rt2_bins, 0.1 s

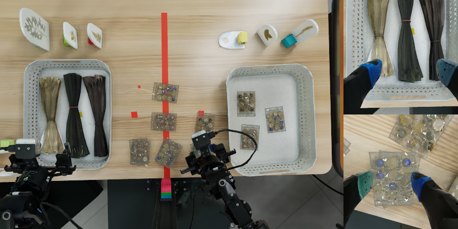R 185 -118 29, 26 9 -96, 35 -94 1, 47. L 226 295 153, 57 -2 -82, -2 -100 1, 69. Camera 302 -13 855, 0 -1 -100, -3 -100 1

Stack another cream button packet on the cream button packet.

0 128 127 139 128 129 129 247 128 128 128 128 128 128 68
